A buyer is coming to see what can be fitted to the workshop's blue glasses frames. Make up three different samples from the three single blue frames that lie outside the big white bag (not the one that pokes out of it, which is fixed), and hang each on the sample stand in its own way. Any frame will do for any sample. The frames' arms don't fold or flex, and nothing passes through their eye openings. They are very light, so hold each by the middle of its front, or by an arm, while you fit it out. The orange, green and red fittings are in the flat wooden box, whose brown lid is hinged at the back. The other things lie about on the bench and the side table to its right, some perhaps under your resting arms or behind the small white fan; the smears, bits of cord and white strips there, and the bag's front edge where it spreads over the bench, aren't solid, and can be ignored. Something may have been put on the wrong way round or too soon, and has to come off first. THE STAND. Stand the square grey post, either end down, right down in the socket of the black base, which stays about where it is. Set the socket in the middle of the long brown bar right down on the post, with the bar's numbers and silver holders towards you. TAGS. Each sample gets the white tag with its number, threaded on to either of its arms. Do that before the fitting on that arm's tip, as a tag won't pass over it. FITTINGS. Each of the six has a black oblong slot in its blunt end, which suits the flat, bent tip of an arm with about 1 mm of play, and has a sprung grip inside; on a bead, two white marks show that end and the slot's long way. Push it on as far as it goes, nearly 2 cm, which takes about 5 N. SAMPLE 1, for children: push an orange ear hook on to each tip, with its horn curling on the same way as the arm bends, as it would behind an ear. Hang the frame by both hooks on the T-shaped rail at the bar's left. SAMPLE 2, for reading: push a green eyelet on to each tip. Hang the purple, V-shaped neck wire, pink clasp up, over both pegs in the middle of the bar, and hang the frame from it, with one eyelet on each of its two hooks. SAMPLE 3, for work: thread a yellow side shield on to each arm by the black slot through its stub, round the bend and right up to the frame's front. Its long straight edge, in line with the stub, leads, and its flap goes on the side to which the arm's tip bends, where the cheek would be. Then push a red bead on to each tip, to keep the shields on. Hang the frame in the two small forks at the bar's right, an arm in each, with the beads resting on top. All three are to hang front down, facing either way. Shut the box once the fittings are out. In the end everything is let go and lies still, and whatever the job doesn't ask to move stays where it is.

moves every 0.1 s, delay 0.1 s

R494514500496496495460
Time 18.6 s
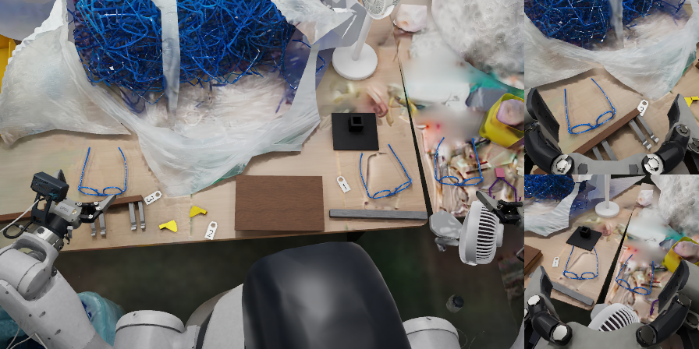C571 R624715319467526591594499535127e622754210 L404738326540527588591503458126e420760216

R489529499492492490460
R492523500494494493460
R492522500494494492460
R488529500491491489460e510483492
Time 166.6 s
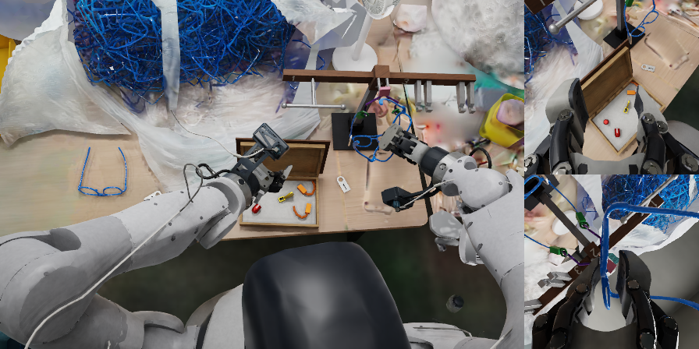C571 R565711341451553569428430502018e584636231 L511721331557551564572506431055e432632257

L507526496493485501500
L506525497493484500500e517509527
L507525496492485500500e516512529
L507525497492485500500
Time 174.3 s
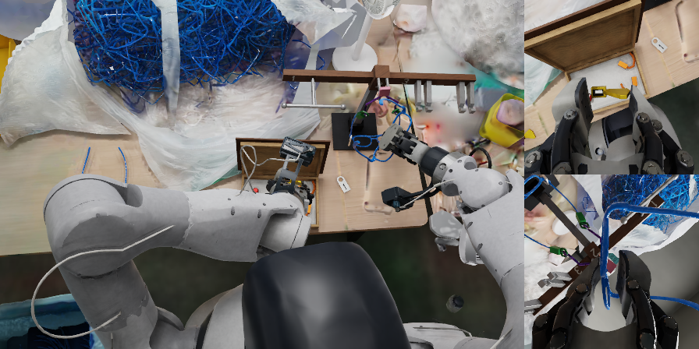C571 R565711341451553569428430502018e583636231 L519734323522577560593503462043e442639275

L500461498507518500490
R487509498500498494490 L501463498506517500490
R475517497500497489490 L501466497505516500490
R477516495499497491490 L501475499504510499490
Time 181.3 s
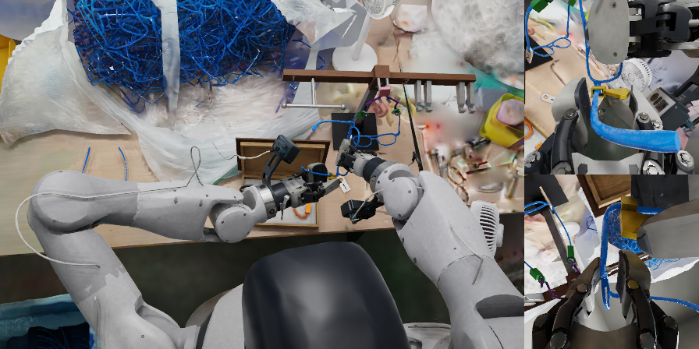C571 R544725338465566566410457495017e569635234 L540727323592512537535434433048e414680293

L475497490
L469500490499499502500
L468503491498497504500
L474511499496494509500e478499480
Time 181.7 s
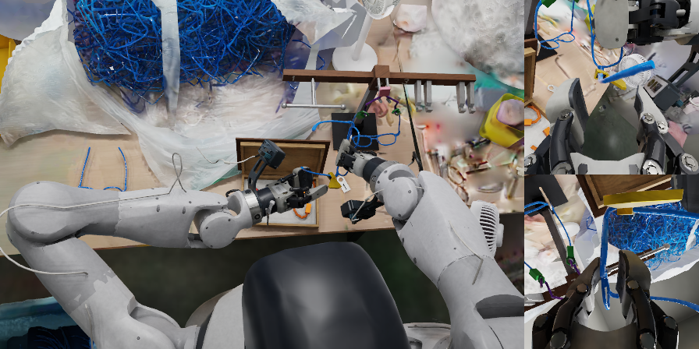C571 R544725338465566566410457495017e569635234 L531727320592514537537434434055e406679287

L480518505495492514500e488498488
L484518507495492514500
L484517506495492514500
L484518507495492515500
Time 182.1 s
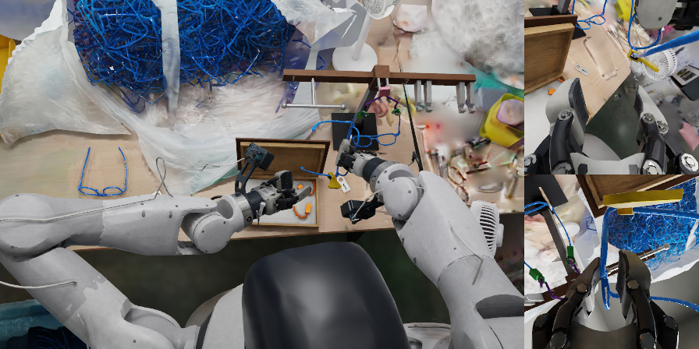C571 R544725338465566566410457495017e569635234 L524734321584531544553437443055e401678282

L484518506496492515500
L485518506496492515500
L485519506495492515500
L485519507495492515500e510497508
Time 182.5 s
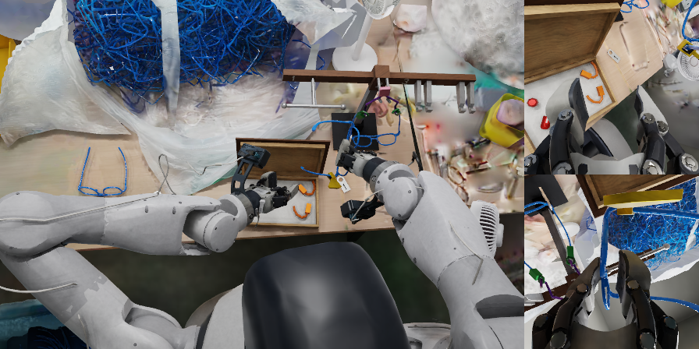C571 R544725338465566566410457495017e569635234 L515744325566555552575449458055e404673283

L485519508495492515500e512499510
L486520506495492515500
L485520506495492515500
L485520507495492515500
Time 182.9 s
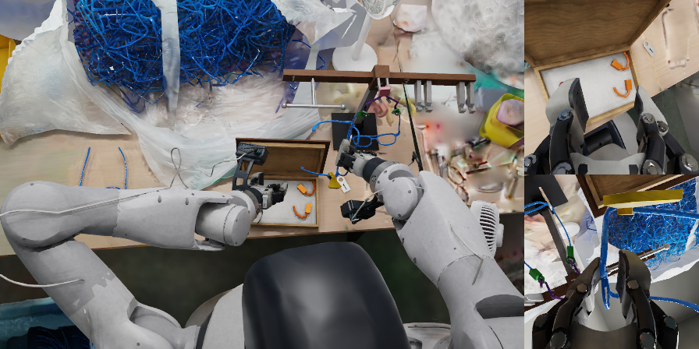C571 R544725338465566566410457495017e569635234 L509752328547570554588463471055e409672287

L484520508495492515500
L486519507495493514500e530484509
L488516506496494511500e531480507
L489510508498495510500
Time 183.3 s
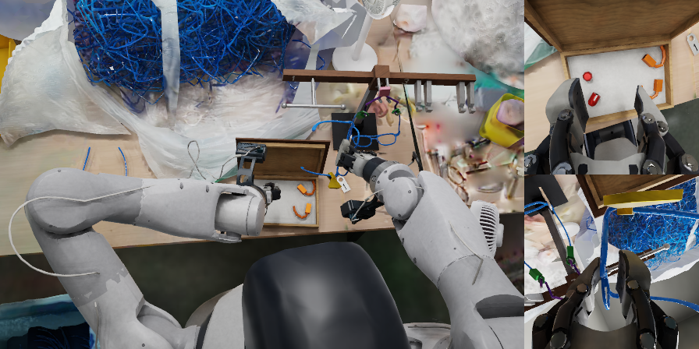C571 R544725338465566566410457495017e569635234 L502761330523583551597482485055e420669292

L493506505499497506500
L495505503499498505500
L493507502498497505500e522482498
L493507502498497505500e526478497
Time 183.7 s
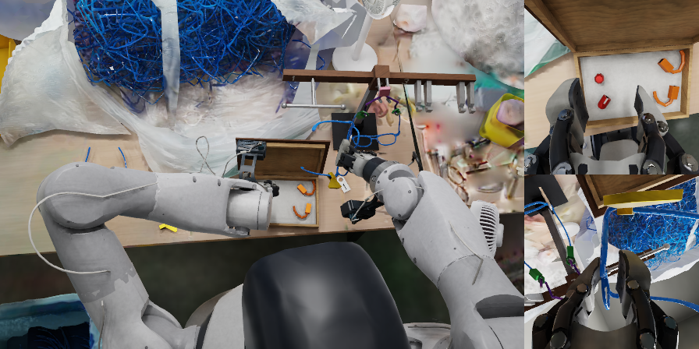C571 R544725338465566566410457495017e569635234 L500765331513586549599490491055e426665293

L492503506500498506500
L494503504499498504500
L494504502499498504500e520487497
L494505502499498504500e525483495
